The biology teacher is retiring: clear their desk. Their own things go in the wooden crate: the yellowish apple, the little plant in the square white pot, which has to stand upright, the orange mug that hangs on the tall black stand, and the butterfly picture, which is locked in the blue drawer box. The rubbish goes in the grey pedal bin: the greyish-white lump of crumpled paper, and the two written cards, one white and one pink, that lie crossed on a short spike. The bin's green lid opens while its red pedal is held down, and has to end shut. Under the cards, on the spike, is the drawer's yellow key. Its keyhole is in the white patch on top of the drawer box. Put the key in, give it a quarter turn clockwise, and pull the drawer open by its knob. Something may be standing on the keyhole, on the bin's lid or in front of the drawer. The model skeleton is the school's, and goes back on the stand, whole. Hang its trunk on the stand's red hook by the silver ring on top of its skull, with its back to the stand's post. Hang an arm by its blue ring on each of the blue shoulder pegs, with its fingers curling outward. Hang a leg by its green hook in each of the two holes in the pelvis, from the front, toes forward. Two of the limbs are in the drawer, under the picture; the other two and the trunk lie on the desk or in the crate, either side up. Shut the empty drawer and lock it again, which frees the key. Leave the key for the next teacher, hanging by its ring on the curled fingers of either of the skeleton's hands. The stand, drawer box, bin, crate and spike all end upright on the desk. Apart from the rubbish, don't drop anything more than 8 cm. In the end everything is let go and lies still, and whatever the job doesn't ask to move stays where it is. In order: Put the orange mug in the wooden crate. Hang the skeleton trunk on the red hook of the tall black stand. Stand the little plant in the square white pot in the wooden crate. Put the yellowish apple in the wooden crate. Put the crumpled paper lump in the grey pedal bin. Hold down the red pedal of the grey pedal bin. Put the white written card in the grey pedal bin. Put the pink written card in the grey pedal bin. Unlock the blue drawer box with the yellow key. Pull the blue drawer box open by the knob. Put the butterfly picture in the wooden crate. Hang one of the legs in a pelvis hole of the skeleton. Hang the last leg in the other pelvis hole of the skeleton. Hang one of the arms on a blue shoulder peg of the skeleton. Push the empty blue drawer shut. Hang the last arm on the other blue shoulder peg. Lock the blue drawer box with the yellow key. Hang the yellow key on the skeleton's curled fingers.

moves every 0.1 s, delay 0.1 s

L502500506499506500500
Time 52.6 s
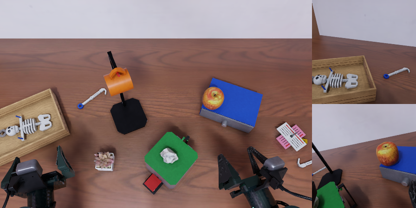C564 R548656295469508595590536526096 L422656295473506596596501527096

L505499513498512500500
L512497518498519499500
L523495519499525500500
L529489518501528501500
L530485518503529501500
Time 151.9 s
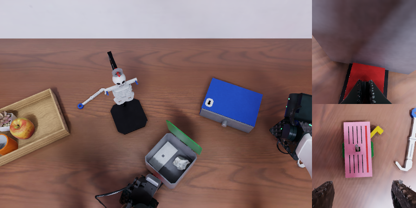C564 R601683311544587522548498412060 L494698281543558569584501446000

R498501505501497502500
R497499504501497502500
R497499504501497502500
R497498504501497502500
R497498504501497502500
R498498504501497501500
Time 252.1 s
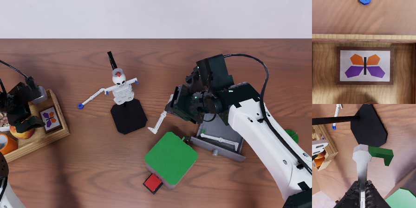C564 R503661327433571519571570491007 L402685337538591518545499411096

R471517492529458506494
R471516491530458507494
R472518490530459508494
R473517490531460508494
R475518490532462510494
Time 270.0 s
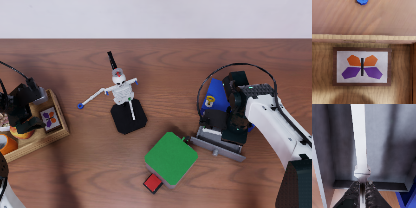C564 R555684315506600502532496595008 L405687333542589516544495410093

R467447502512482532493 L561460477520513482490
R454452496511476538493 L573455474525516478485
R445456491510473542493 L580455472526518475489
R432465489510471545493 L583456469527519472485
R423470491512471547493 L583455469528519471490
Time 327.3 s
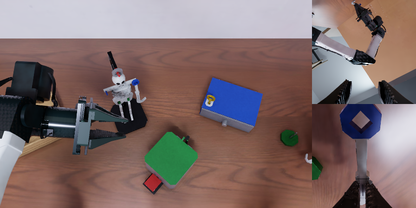C564 R621690297475596490530498405008 L484618294595532500518447583023

R444481506512485495493 L476510508523508522500
R436476508516482494493 L470518508531512529500
R429476506517480494493 L465525505535516535500
R426479504518480495493 L461529504536517538500
R423480504518479495493 L458531504535518541500
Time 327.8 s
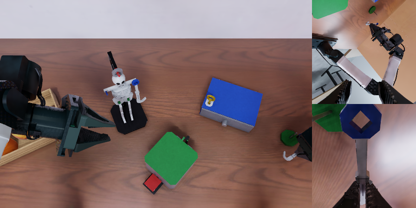C564 R596681300487599507553512416008 L474623295580560504545436562023

R424480504518479494493 L456530502534518542500
R425479506518480494493 L454526502535518543500
R427478506518482494493 L452527502533518544500
R428480505517484494493 L451528503531517544500
R429483504515485493493 L451528504530516545500
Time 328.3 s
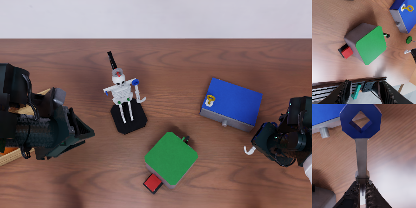C564 R563669305490593534580528447008 L458633296545585527583449523023

R431489504514486492493 L453526503528515544500
R433493505514487491493 L454523502526514543500
R434495505514488489493 L459517504521511538500
R435495506515489488493 L464513506516510533500
R435495508517489488493 L476508505509507523500
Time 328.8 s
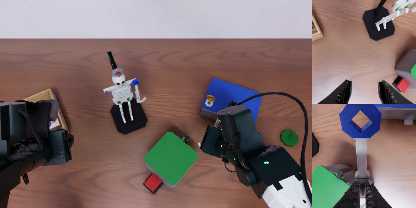C564 R528662307483583553594530483008 L443641298512583555599487497023

R435494511519489488493 L485506502503504515500
R434489512521488488493 L491503501501503509500
R432485514522487488493 L494502502500502507500
R432482517523486488493 L496502501500501505500
R433483517523486487493 L496501502500501504500
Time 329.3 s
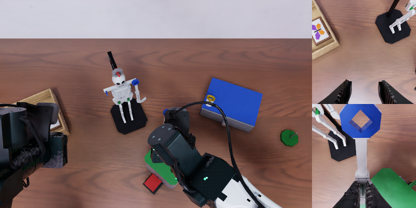C564 R496659310475568569597522513008 L440642299506582557600498493023

R439487518522487486493 L497501501500500503500
R444491519520488486493 L498501501
R457496520516491487493
R466499520513492489493
R480500519509496492493
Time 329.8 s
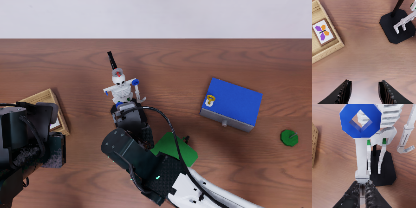C564 R474656316469554578594507533008 L439642299503582557600501493023

R487501517506498495493
R494500513504500496493
R495500509502500498493
R497500508
R497500507
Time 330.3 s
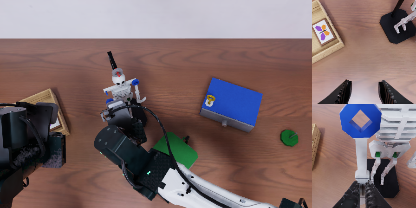C564 R471656318468552579593502537008 L439642299503582557600501493023

R497500507
R497500507
R499501506
R500501504
R500500502
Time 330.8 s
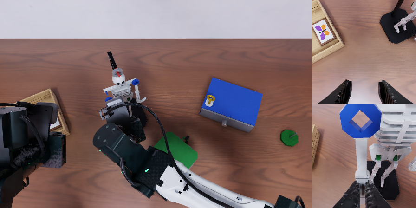C564 R470656320468552579593501537008 L439642299503582557600501493023

hold
hold
hold
hold
hold
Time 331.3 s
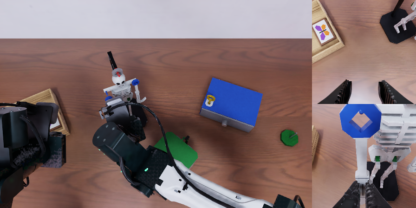C564 R470656320469552580593501536008 L439642299503582557600501493023

R499501502
R497502505
R496503507499501501493
R497504507
R497503506
R498502504
